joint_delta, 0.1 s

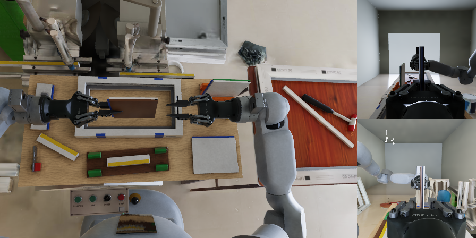R joints 126 -51 -155 103 41 -19 -82, 367 -81 369, -5 100 0, 100 5 0, 26. L joints 60 -27 -12 -110 -62 1 59, 364 56 366, 5 -100 2, -100 -5 1, 10. Camera 142 9 1068, 27 -15 -95, 0 -99 16

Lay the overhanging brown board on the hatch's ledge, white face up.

R501517494494516510506499 L500500500500500500500490
